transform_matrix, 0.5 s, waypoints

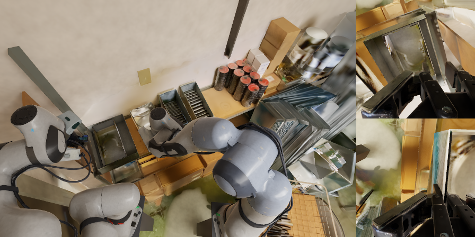R 368 125 113, 7 3 -100, 81 58 7, 4. L 214 459 341, 15 3 -99, -21 98 0, 30. Camera -84 13 1117, 53 2 -85, 8 -100 2
right matrix: -0.581 0.810 0.072 0.368 0.813 0.581 0.027 0.125 -0.020 0.075 -0.997 0.113; gripper: 0.004
left matrix: -0.966 -0.207 0.154 0.214 -0.204 0.978 0.030 0.459 -0.157 -0.002 -0.988 0.341; gripper: 0.030

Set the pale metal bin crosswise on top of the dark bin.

right matrix: -0.922 0.386 0.046 0.375 0.388 0.915 0.109 0.156 0.000 0.118 -0.993 0.203; gripper: 0.000
left matrix: -0.966 -0.205 0.155 0.215 -0.203 0.979 0.030 0.460 -0.158 -0.003 -0.987 0.340
